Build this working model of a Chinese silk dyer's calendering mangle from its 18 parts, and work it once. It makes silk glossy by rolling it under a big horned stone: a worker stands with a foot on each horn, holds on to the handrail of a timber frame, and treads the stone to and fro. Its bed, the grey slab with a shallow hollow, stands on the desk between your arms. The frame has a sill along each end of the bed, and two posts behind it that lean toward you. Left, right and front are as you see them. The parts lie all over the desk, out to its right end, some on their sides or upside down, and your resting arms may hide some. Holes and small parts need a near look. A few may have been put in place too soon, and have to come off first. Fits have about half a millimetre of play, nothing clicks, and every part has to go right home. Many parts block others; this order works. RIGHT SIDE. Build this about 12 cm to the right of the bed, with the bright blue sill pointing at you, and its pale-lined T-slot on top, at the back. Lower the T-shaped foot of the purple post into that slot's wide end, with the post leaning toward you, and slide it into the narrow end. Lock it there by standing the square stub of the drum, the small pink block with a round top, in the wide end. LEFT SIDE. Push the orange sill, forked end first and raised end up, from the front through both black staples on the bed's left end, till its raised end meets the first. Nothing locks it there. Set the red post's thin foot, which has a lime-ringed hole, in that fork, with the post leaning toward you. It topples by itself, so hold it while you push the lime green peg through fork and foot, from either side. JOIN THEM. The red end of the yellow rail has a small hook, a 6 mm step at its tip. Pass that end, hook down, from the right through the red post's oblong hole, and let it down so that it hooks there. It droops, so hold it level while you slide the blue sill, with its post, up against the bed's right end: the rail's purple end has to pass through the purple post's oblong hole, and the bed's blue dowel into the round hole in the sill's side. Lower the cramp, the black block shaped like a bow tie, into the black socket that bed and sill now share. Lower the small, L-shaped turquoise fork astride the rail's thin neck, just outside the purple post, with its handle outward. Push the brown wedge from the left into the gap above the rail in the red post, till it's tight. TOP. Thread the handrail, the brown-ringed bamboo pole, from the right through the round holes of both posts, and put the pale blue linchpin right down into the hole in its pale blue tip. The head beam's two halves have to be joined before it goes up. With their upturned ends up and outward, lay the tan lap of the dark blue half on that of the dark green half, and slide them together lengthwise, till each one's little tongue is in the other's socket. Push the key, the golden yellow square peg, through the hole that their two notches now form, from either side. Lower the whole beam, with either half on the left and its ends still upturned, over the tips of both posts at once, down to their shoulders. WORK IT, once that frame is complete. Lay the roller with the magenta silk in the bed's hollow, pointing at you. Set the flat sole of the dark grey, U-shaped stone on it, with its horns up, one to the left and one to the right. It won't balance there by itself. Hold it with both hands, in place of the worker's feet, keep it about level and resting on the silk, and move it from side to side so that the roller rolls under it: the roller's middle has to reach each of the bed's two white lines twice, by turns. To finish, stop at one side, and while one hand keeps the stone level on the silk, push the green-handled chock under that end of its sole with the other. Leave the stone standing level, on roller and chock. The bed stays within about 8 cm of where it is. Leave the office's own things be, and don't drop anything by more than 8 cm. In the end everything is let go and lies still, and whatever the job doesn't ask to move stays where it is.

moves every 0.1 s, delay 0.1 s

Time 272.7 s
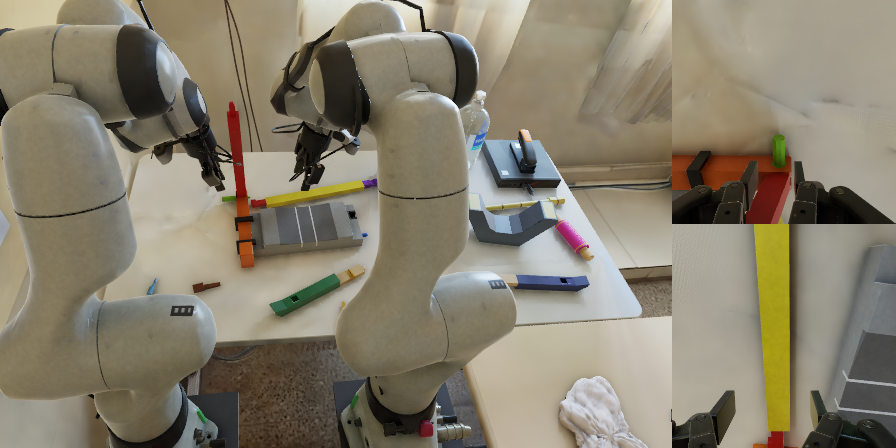C548 R493714481476597492533500405065e526581390 L444711473525597505481500598034e433577374

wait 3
R497510499
R495518498
R493525497
R492524498
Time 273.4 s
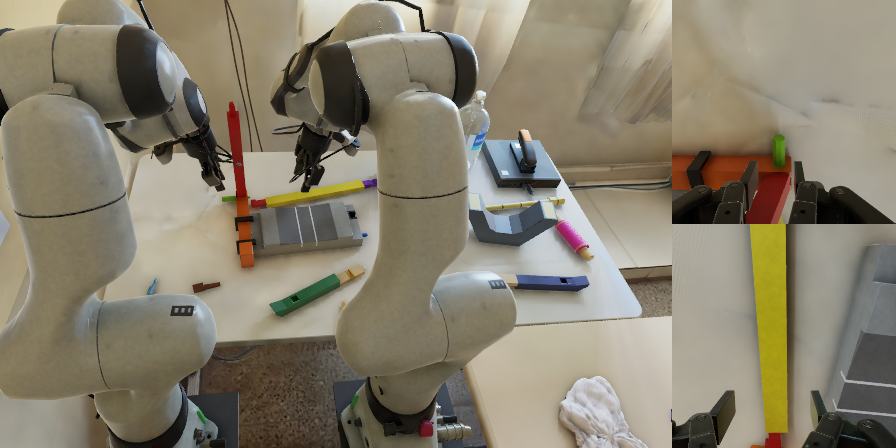C548 R493716480476597491533499406065e526581390 L444711473525597505481500598034e433577374

R491523501
R491520503
R491517504503501502500
R491515504503501502500
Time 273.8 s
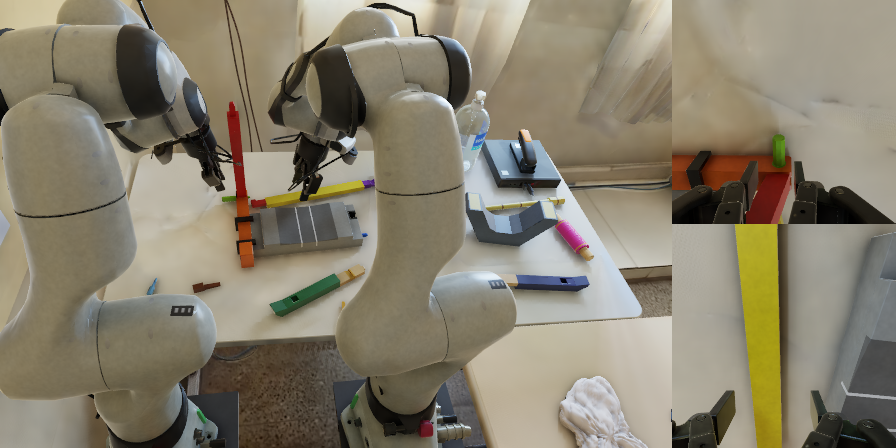C548 R492722478477597489533498406065e525584392 L444711473525597505481500598034e433577374

R491513504503501502500
R491513504502501502500
R491513504502501502500
R491513504502501503500
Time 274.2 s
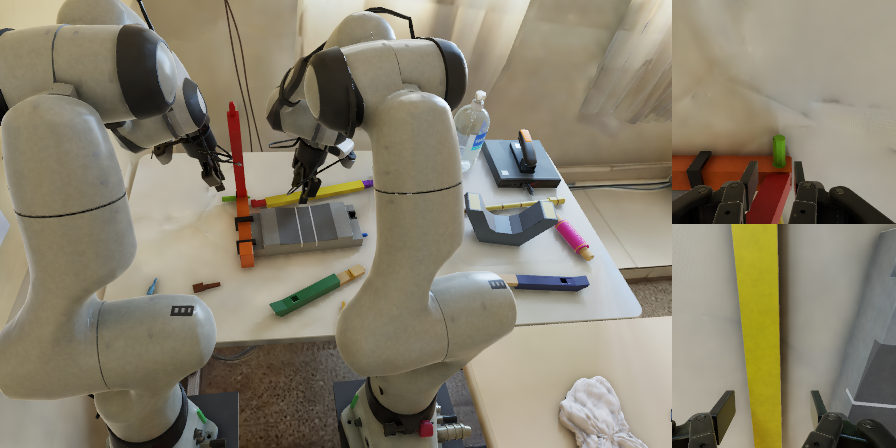C548 R492725478478597490533498406065e524585393 L444711473525597505481500598034e433577374

R491511505502501503500
R491508505502501503500
R491506506503501503500
R491504506503501503500
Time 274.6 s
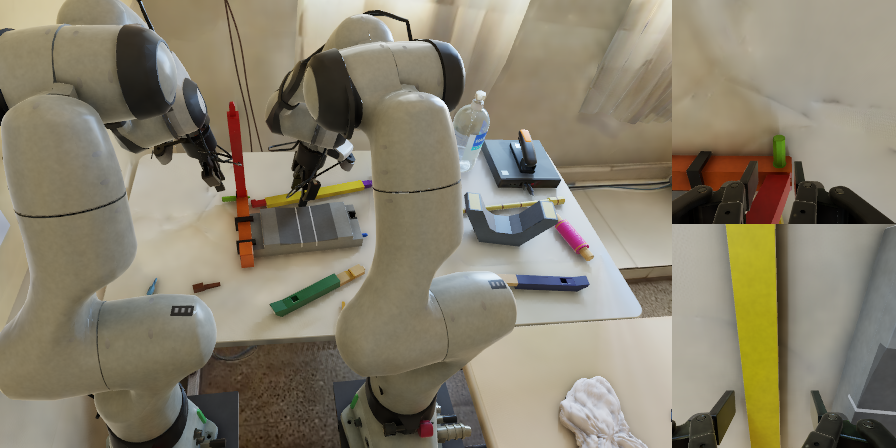C548 R491726478478597489533497406065e524586394 L444712473525597505481500598034e433577374

R492504505503501503500
R492504505502501503500
R493504503502501503500
R496504502
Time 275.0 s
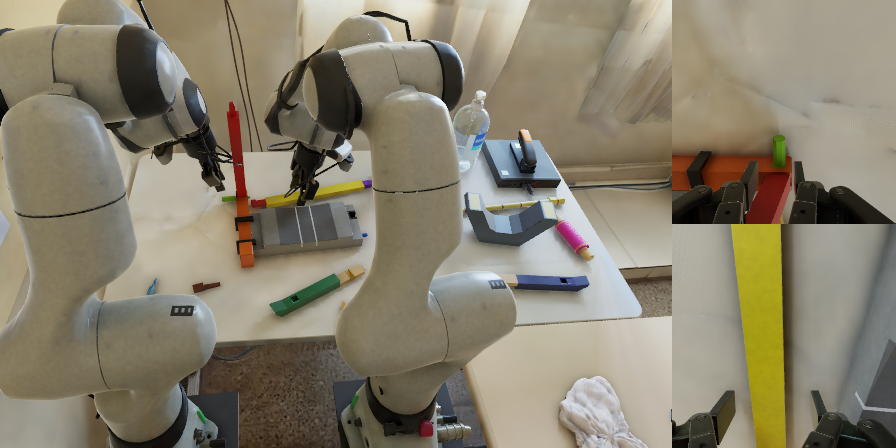C548 R490727479476597491532499405065e524586394 L444712473525597505481500598034e433577374

R498502501
hold
hold
hold
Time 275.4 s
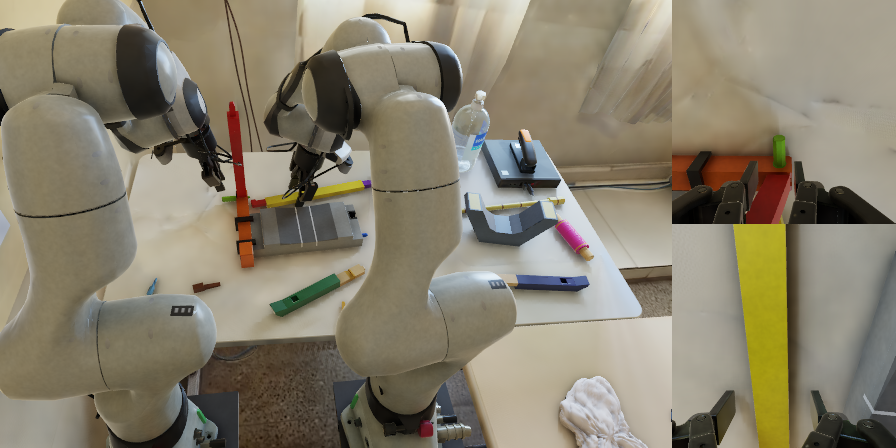C548 R489728479475596492532500405065e524587395 L444712473525597505481500598034e433577374

R500499500500500500460
R500499500500500500460
R500499500500500500460
R500499500500500500460
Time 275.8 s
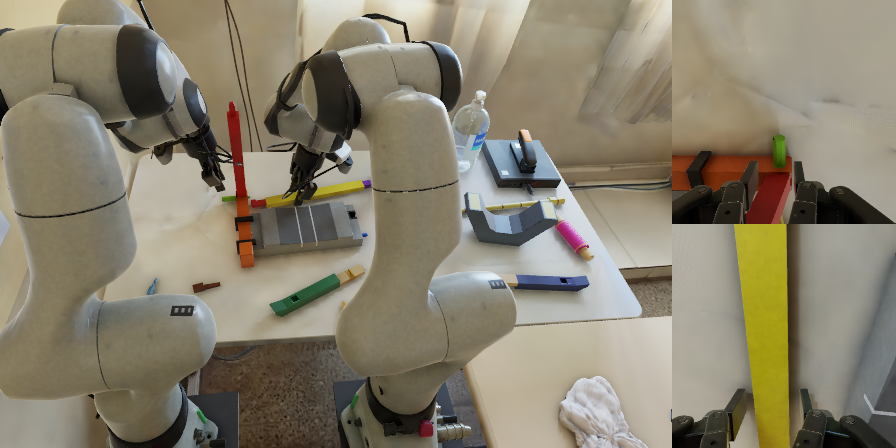C548 R489728479475596492532501405040e524587395 L444712473525597505481500598034e433577374

R500499500500500500468
R500499500500500500472
R500499500500500500472
R500499500500500500472
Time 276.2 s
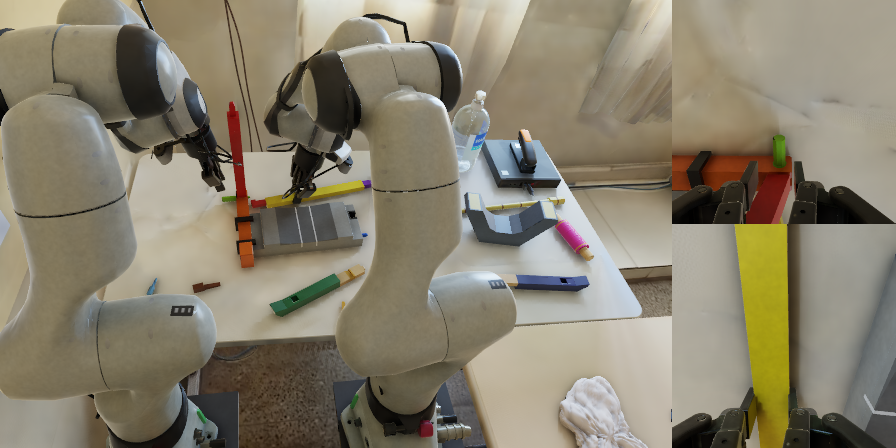C548 R489728480475596492532501405028e524587395 L444711473525597505481500598034e433577374

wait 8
R500495499 L500490492500498499500
R500492499 L500482485500496499500
R501485498 L499471476501494498500
R501478497 L499463469501492498500
R502472495499500499490 L498459464501491497500
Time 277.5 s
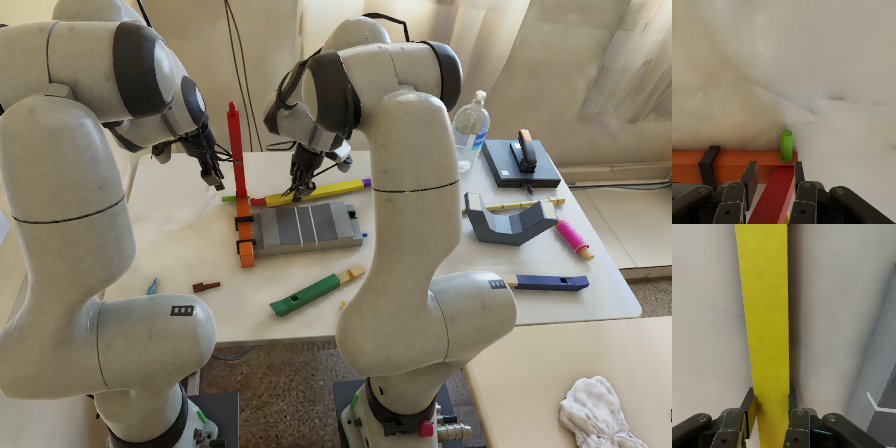C548 R489727480475596493532502405028e524586394 L444707470525597506479500598034e434574370

R503475493 L498467469500492498500
R506477488497502498490 L499468468500492497500
R509480483496503497490 L501468468500491497500
R511481478495505496490 L501465466499490496500
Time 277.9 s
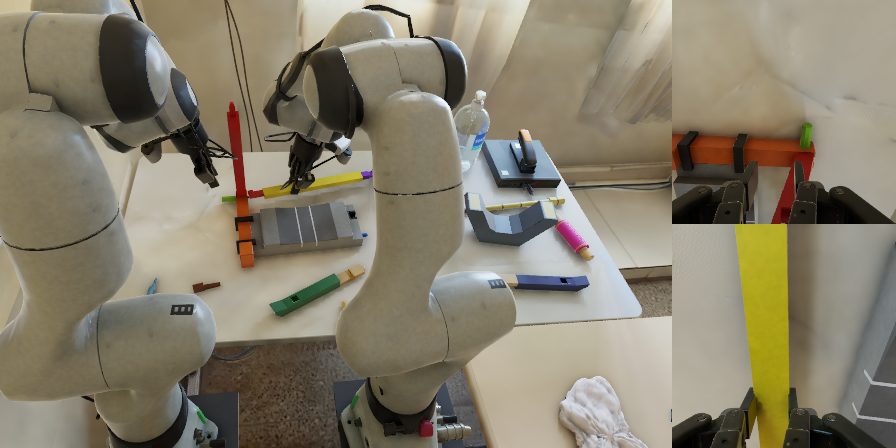C548 R488720481473596493533502406028e524584392 L443697461526596509473498596034e436566358

R511484479496504496490 L502471473499492497500
R511485477496505495490 L502467472499492497500
R512485476496505494490 L503465471500492497500
R513485474495505494490 L503462468500491496500
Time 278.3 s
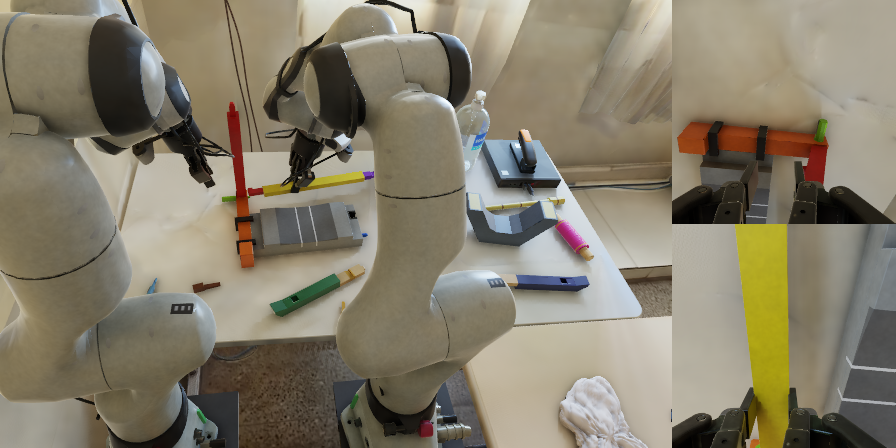C548 R488717478474596492530500404028e524581389 L443689453527596511467498595034e438562347

R513487477496504494490 L503469474500492497500
R515484474495504494490 L504467472500493497500
R517483472495505493490 L507466470500494498500
R518480468494506492490 L509463467501495498500
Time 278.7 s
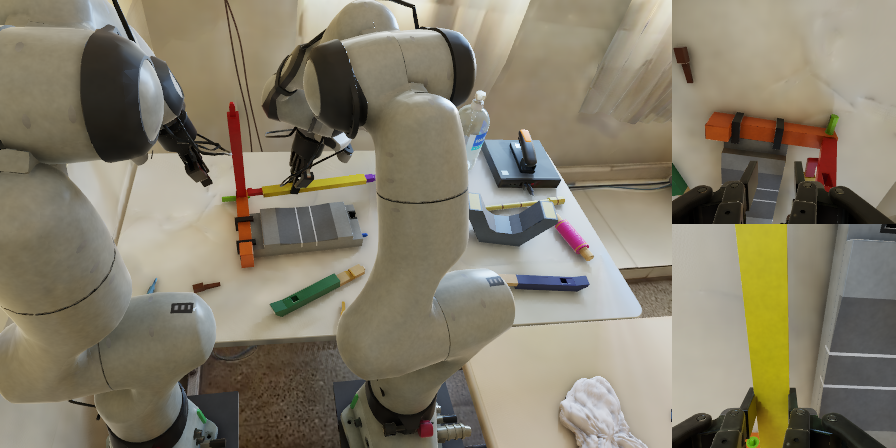C548 R488714474475596490526497404028e524578386 L443681445528595514463498593034e442559334

R517483472495505493490 L508468474501496498500
R519473460493509491490 L514462467502497499500
R523464447490512490490 L520456459503499501500
R525455434485516489490 L530451451504503503500
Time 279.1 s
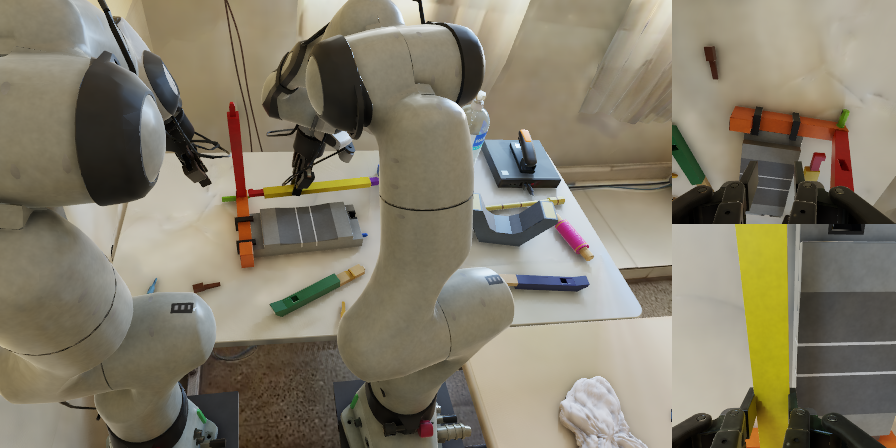C548 R490710468478597487520491402028e526574381 L445672436527595515462496592034e446558319

R526447427483518490490 L538448446506506505500
R523459443488513492490 L530460459505504505500
R522466451489511493490 L527467464505504505500
R522473455489511493490 L524472468504505506500
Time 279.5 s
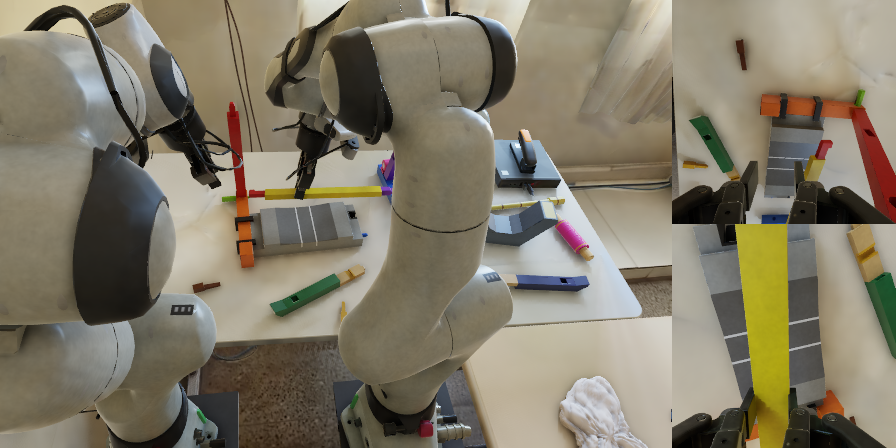C548 R493697452479595476505476403028e530567370 L454660423525595518468491594034e452562298

R521474454487512492490 L527473469503507506500
R520480464490509492490 L522477477502505505500
R519477465489509492490 L524475477503506506500
R518475464488510492490 L525474476504507507500
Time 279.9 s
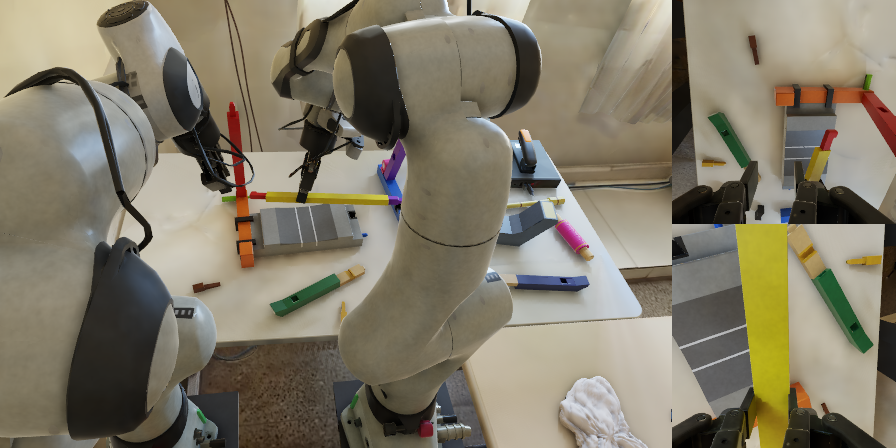C548 R495690442478592467496465406028e533564364 L462655414522596519476486596034e454568284

R519471460487511492490 L530471473505509509500
R518476468490509492490 L524475478504507507500
R515474472490509493490 L528475483506507508500
R512472473488511494490 L532476487508509508500
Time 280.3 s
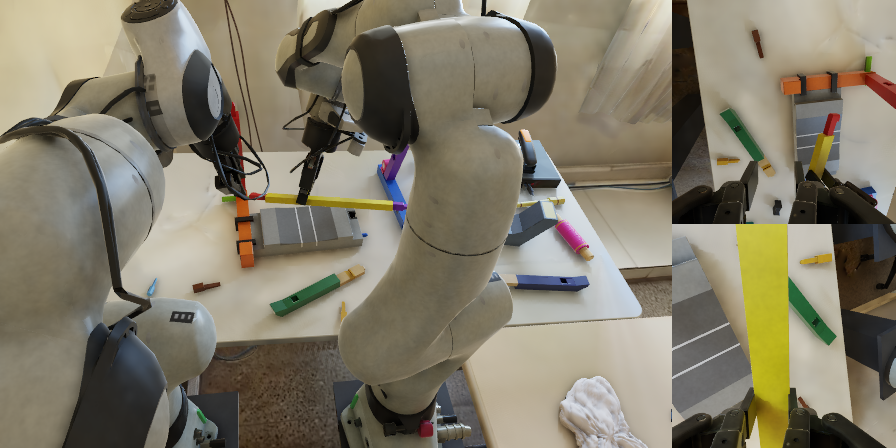C548 R496684434477588458487455412028e535562361 L470650408519596521487481597034e454574275

R510470473486512495490 L538476490508510508500
R504467478485513496490 L543477496510511509500
R498464483484514498490 L546477504512511508500
R495465487484514499490 L546477510512511507500
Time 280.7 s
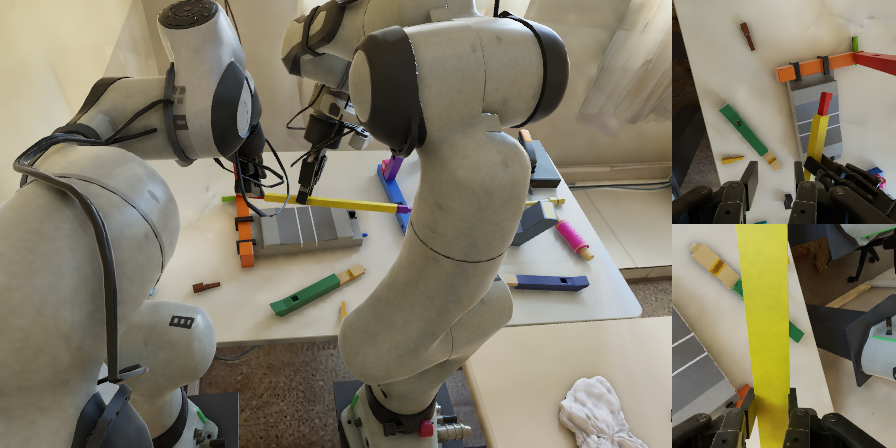C548 R496676427474582449479444420028e537561358 L480646405514595527500473596034e452578269

R492465491484514499490 L548477513512511507500
R492467493483514498490 L549477515512511507500
R492470495484513498490 L548479515511510506500
R496479498487510497490 L540482512507508504500
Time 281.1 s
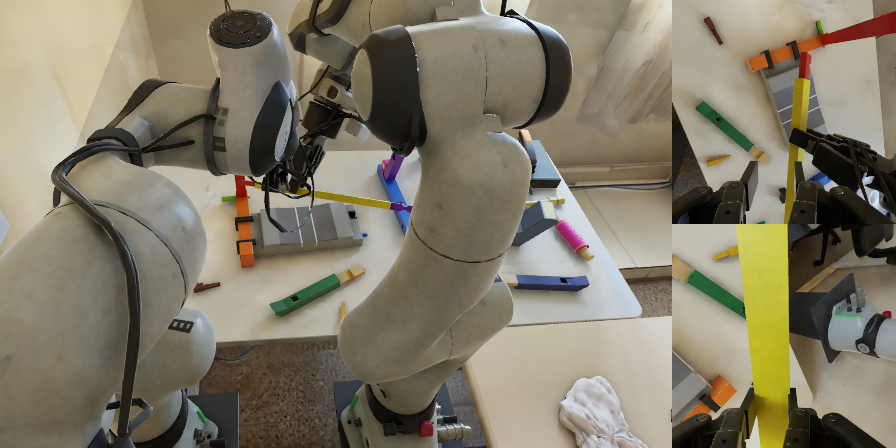C548 R491666423466574442473433431028e537561358 L491643408510592538514460591034e452579268

R497483499485509497490 L529486509503505502500
R497485498484508497490 L520488507
R498486499483508497490 L516490507
R499488501484507497490 L514491507
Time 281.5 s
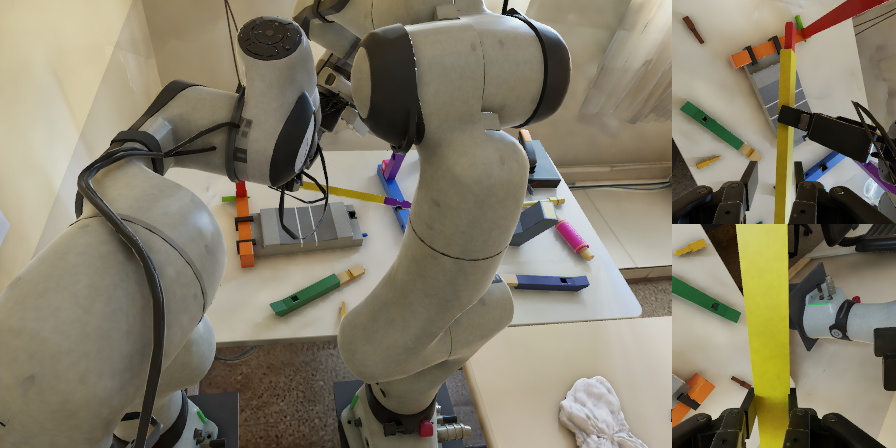C548 R488659421460566436470425441028e537562360 L496641409508590543519456588034e453580267

R501492502487506496490 L514491507
R503493501487504496490 L514491507
R503493500486504496490 L513492506
R503492499485503496490 L510496504
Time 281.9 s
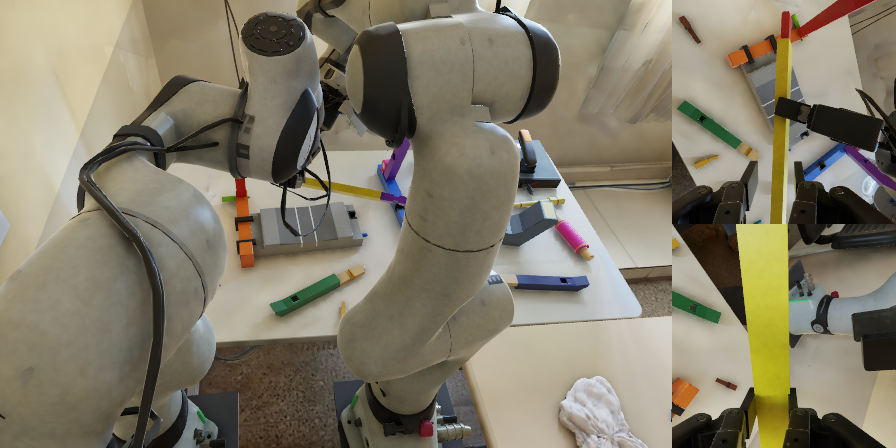C548 R486656421457559432470419449028e536563363 L498640410509590543520456587034e453579268

R503492499484503496490 L506499502
R504493500484503496490 L502501499
R505496502488503495490 L500500498
R506499503491503495490 L498500497
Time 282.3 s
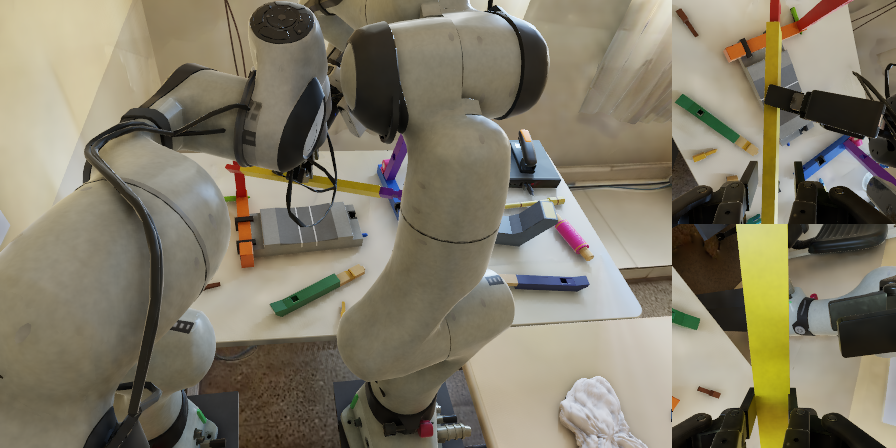C548 R485653419456551426471414458028e535565367 L500639411510590541520457588034e453576272

R506499503493503495490 L498499497
R506498502494503495490 L497499498
R506498502494503495490 L497499498
R506499502495502495490 L497499498
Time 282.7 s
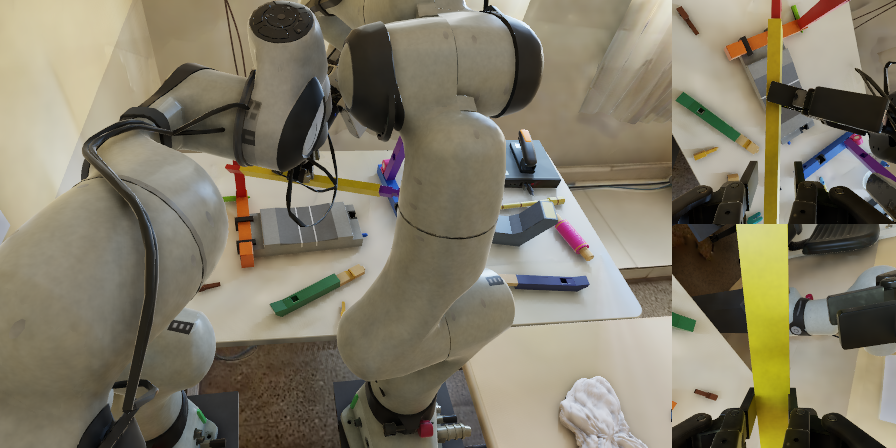C548 R485653420456549425470413461028e534565369 L501639411510591541520458588034e452576272

R505500502496502496490 L497499498
R504501502497501497490 L497499498
R503502501 L497499498
R501501500 L497499498
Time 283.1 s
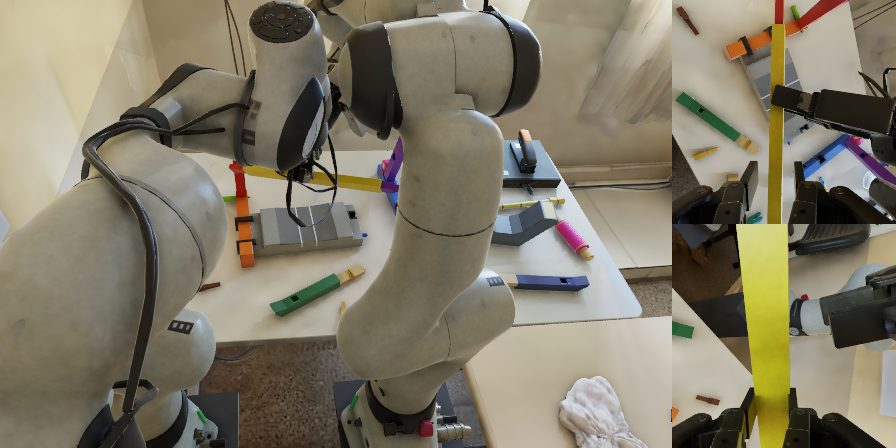C548 R487653420456548424466413465028e534566370 L501639411510591541520458588034e452576272

L497500498
L497500498
L497501498
L498501499
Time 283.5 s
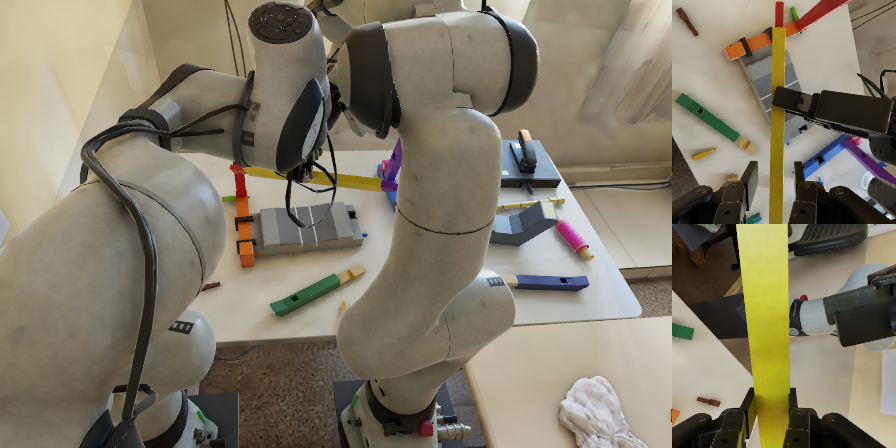C548 R487653420456547423466413466028e534566371 L500639411510590542520457588034e452576271

hold
hold
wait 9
L501511505
L502518509500501501500
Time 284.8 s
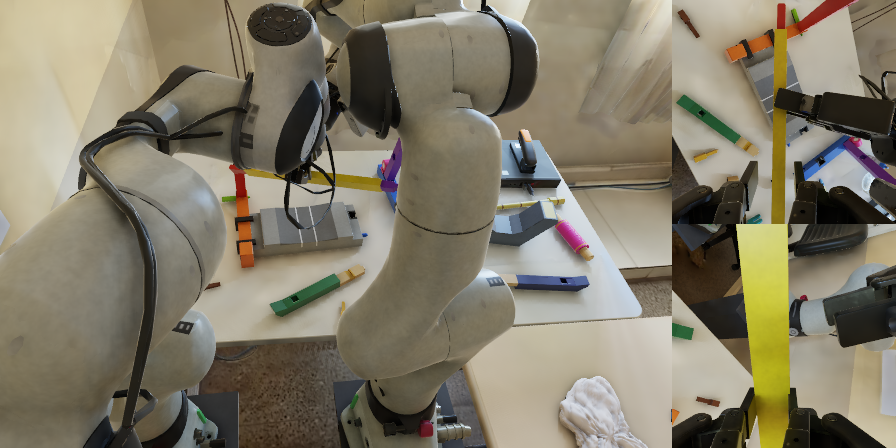C548 R486653420456547423466412466028e534566371 L500639410509590542520457588034e452577271

L502524513
L503522514
L504521515
L505518515
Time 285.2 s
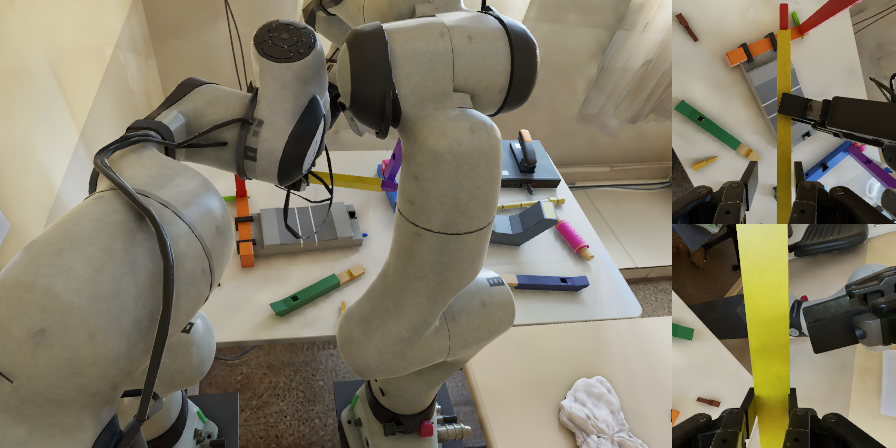C548 R487653420457547423466413465028e534566371 L499644411507590543521457588034e453576272

L506516514
L507515513
L507514512
L507511510
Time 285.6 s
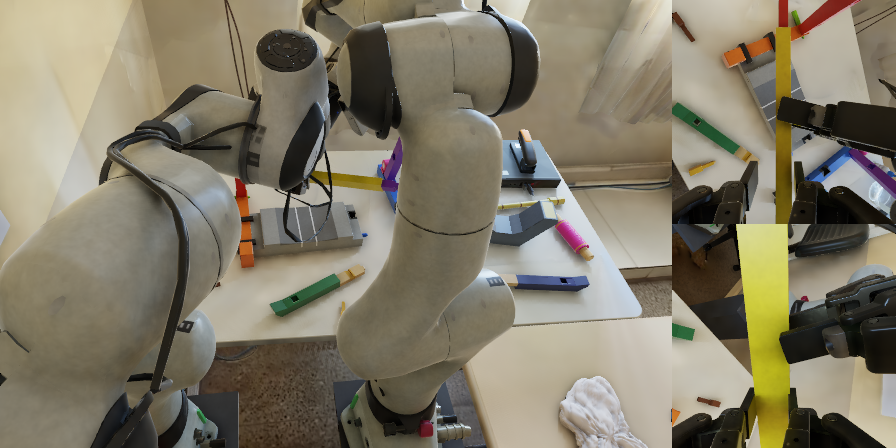C548 R487653420457548423466413465028e534566371 L499648414507590543521457588034e454574274

L506511510
L506511510
L506510510
L506509509
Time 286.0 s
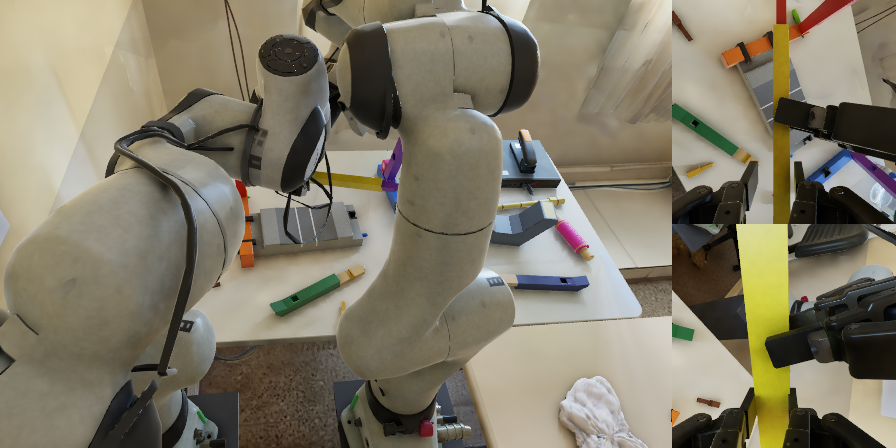C548 R487653420457547423466413465028e534566371 L499650415507590543521457588034e455573276

L506507508
L506505507
L506504507
L506504506
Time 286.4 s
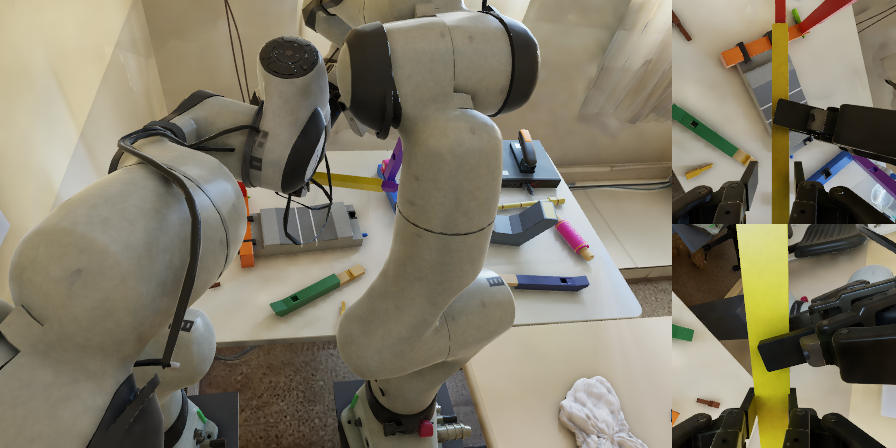C548 R487653420457547423466413465028e534566370 L499650415507590543521457588034e455573277

L505504506
L504503504
L503502503
L503499501
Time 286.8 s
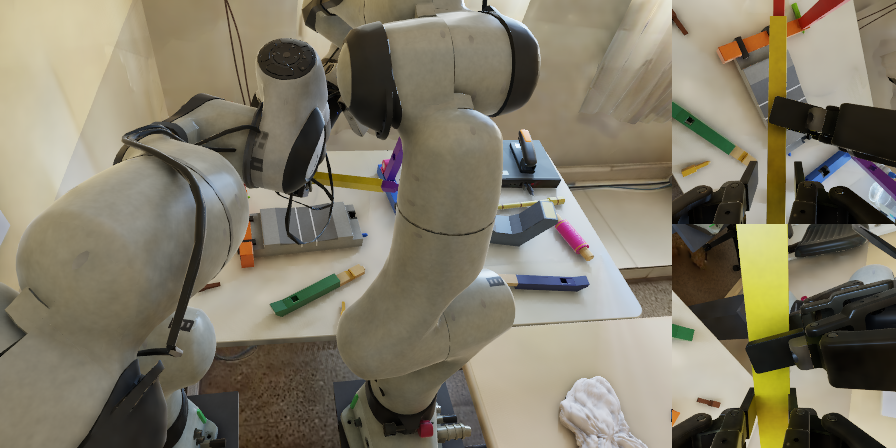C548 R487653420457548423466413465028e534566370 L500652416509590542520457588034e455572279

L502497500
L502496500
L501497500
hold
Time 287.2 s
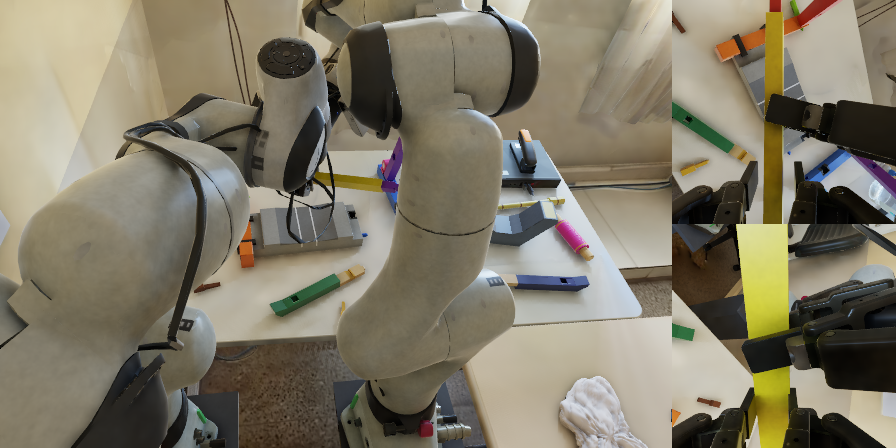C548 R487653420457548423466413465028e534566370 L501652417509590542521457588034e455571279

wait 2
L499500498
L499500498
hold
L499500499500500501466
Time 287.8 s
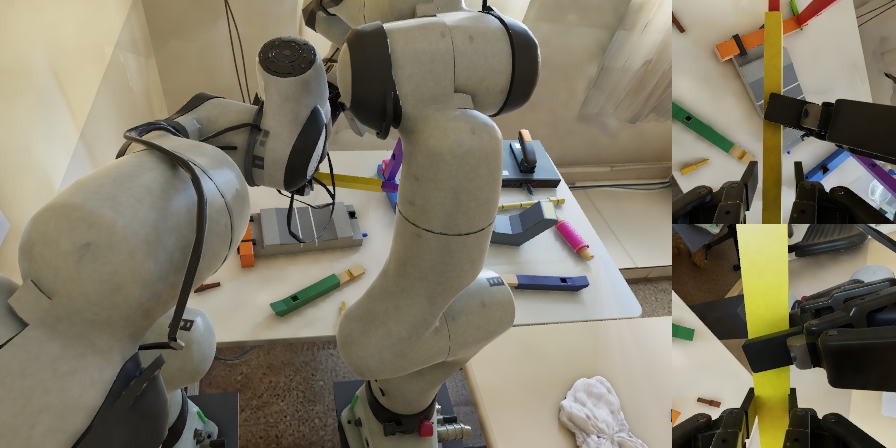C548 R487653420457548423466413465028e534566370 L501652417509590542521457588034e455571279

L499500499501500501466
L499499500501500501467
L499499500501500500482
L499499500501500500485
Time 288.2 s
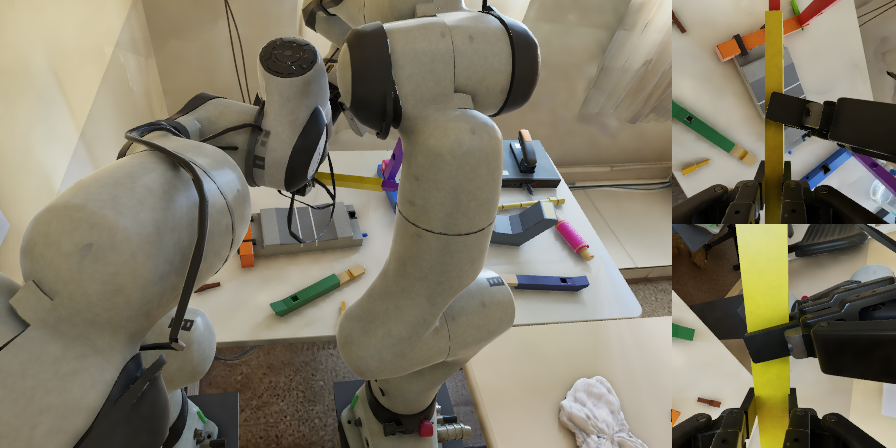C548 R487653420457548423466413465028e534566370 L501652417509590542521457588015e455571279

L499499500501500500485
L499499500501500500485
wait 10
R500501500500500500521
R500501500500500500521
R500501499500500500521
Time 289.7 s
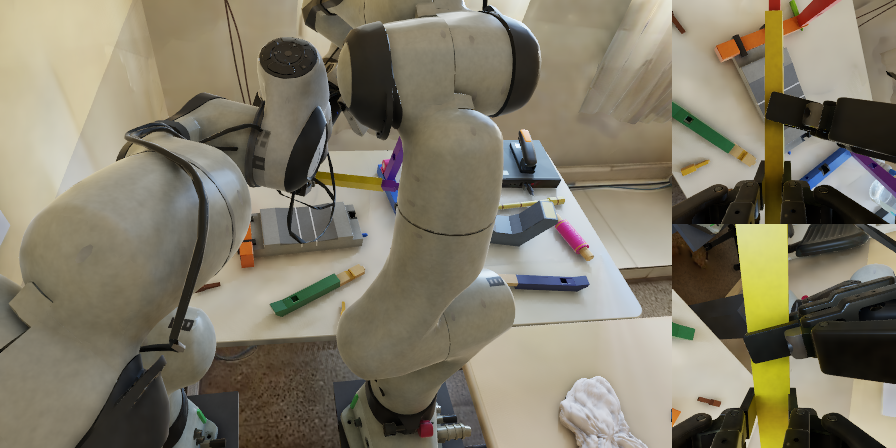C548 R487653420457548424466413465032e534566370 L501652417509590542521457588015e455571279

R501500500500500500513
R501500500 L500501498
L500501498
L501501498
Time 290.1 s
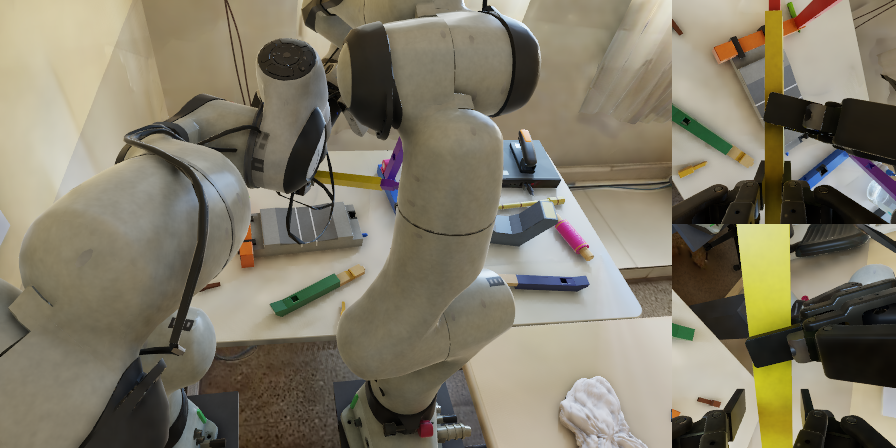C548 R487653420457548424466413465049e534566370 L501651417509590543521456587015e455572279

L501501498
L501501498
L501501498
L501501498
L501500498
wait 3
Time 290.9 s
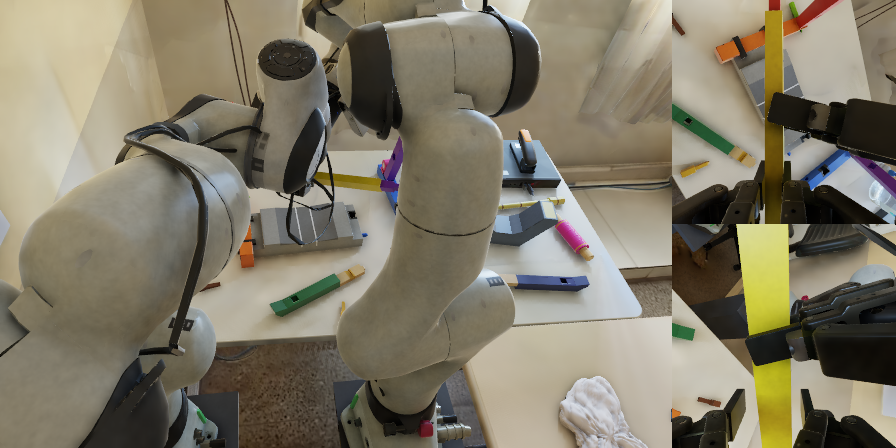C548 R487653420457548424466413465049e534566370 L501652417509590543521456587015e455572279

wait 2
R504498503
R508495506
R518487513
R528480520
R532477523
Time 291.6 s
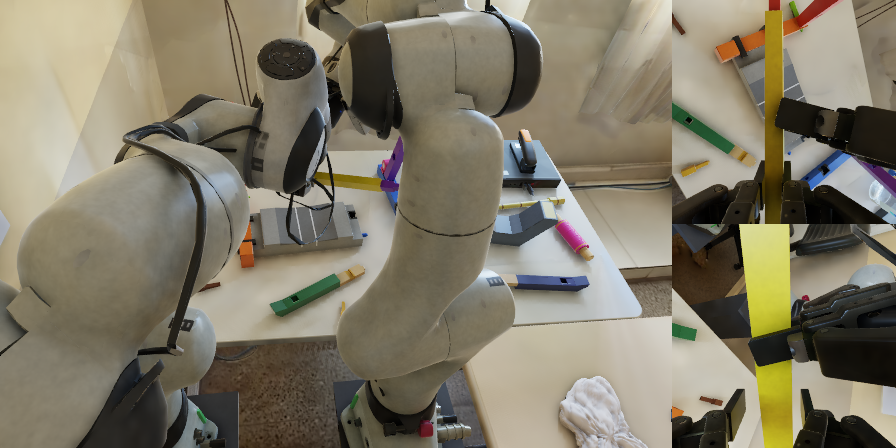C548 R489652421456548424465413465049e535566370 L501652416509590543521457588015e455572279

R539480518
R544486510
R546491503
R547493497
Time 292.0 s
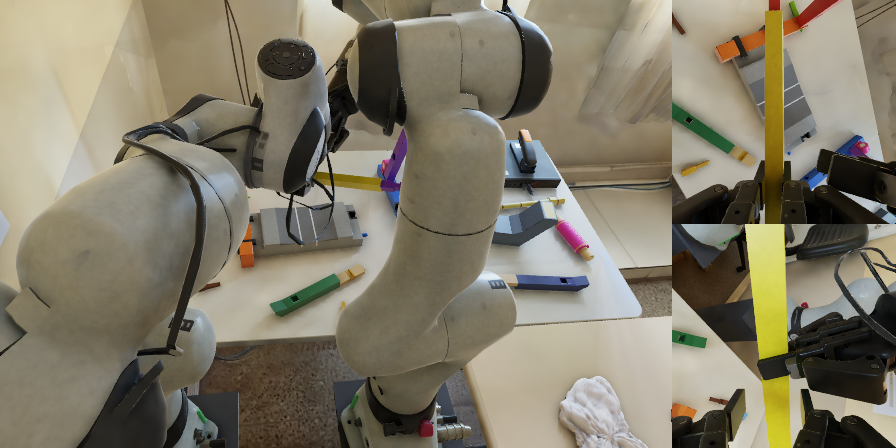C548 R500645425456549425465414464049e538566370 L501652416509590543521457587015e455572279

R547493492
R547492489
R532494491
R532494489
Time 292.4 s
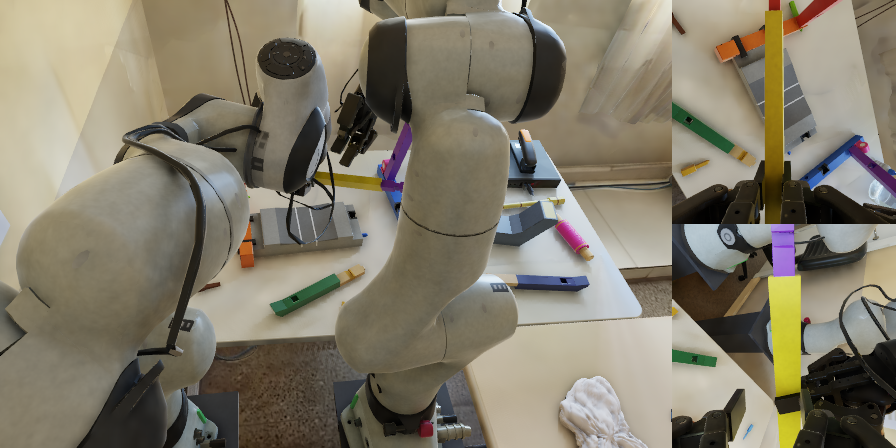C548 R514644423456549424465413465049e540565370 L501651416509590543521456587015e455572279

R535494486
R541494484
R531495488
R533494487
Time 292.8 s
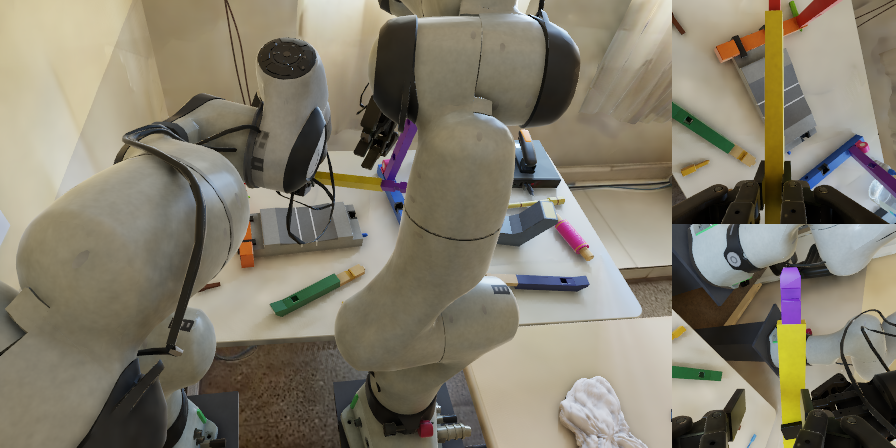C548 R525643420457549424465413464049e543564368 L501651416509590543521456587015e455572279

R536494486
R542494484
R531495488
R532494488 L497503507497499501490
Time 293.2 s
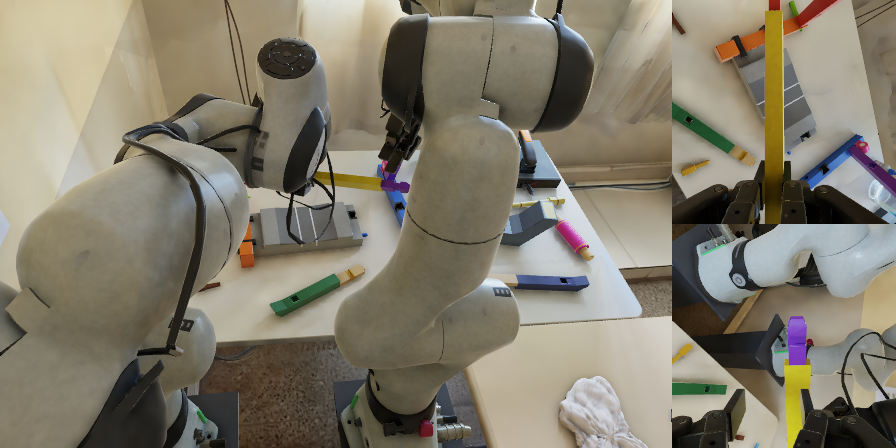C548 R536641417457549424465413464049e545564366 L501651416509590543521456587015e455572279

R535494487 L493506513495498501490
R541493485 L490508519493498501490
R531494489 L492508520494498501490
R533493489 L491514527490497502490
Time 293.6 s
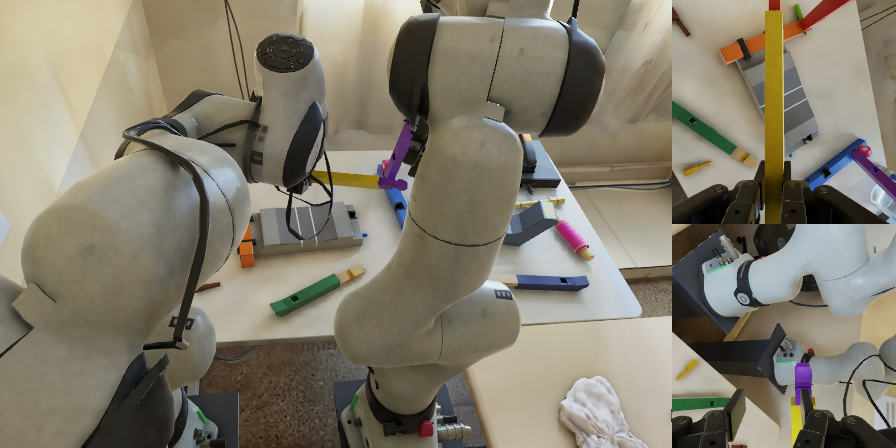C548 R546640413456549424465413465049e547563365 L499651417508591540519459589015e456571280

R536493488 L490520534487495503490
R542492486 L487524541485493504490
R531493491 L492521536488494503490
R519493496 L497527538487490504490
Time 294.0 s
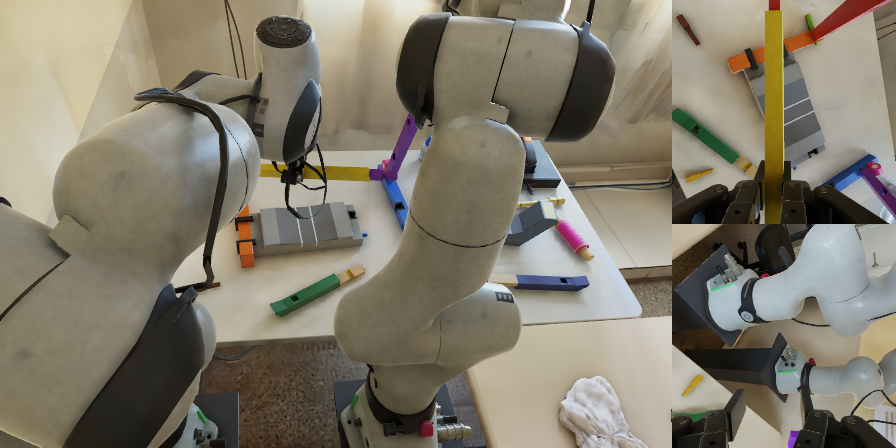C548 R557640409456549424465413465049e549563364 L495654423504595532516468593015e460567290

R508494500 L499532538486486505490
R503495502 L502527530489488504490
R502495502 L503529534489486504490
R502495502 L502532537489484504490
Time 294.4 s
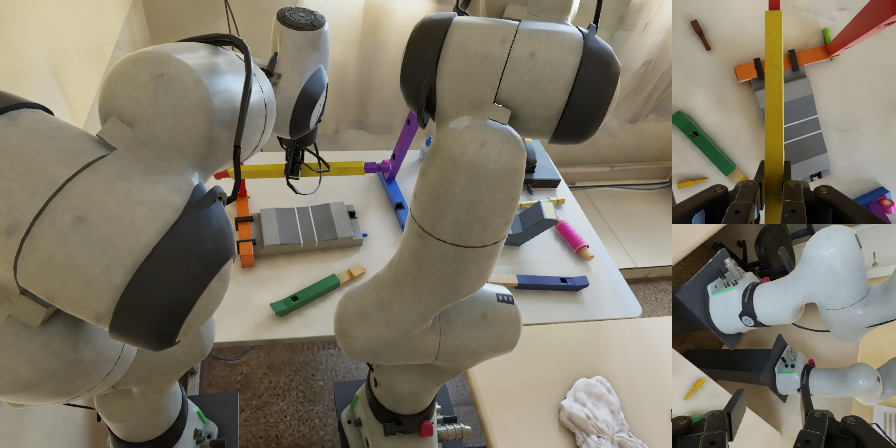C548 R560639408455548425465413465049e550563364 L493661431496598521505479598015e462562308

R502496502 L503526532491487503490
R502498502 L508523531492490500490
R501500502 L510520529494492499490
R501501502 L510518528495493500490
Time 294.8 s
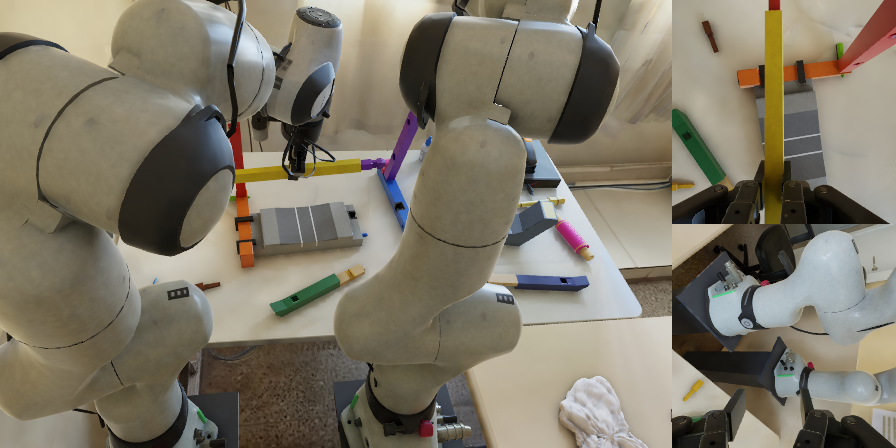C548 R560638408457549424466413464049e550563364 L491668437488599512493487599015e459560325

R501502501 L512518527495493500490
R502502501 L514519527495493499490
R502502501 L515519528495493498490
R501502501 L519522532495494498490
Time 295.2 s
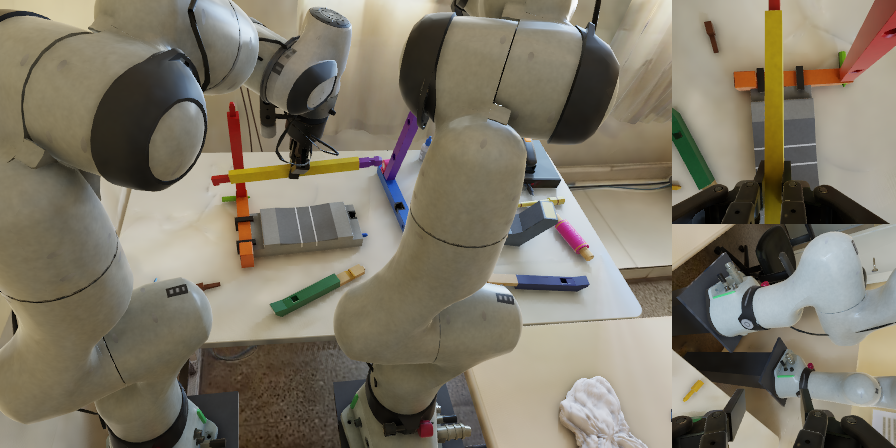C548 R560638408457549424466413464049e550563364 L491672443483598507486490599015e451561340

R501502501 L523524534495495497490
L527527536495496497490
L528530538496496498490
L529532541496496498490
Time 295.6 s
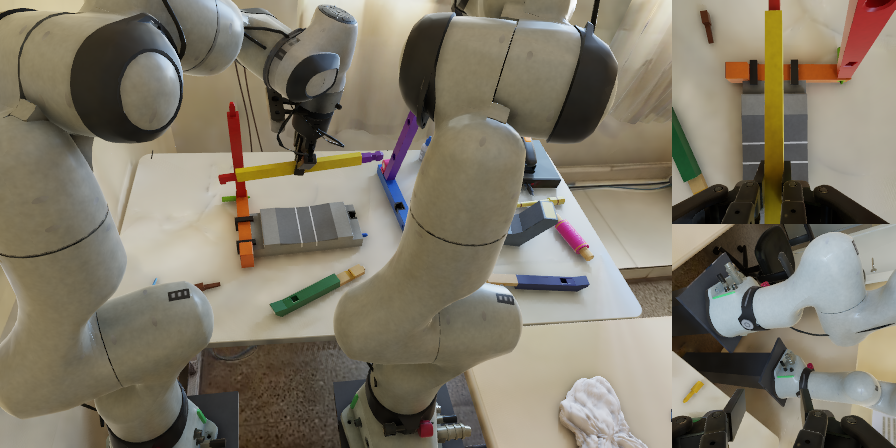C548 R560638408457548424466413465049e550563364 L494676450482598503481494598015e443565356

L531534544496496499490
L532535546496496499490
L526529536497496499490
L522531536498498501490
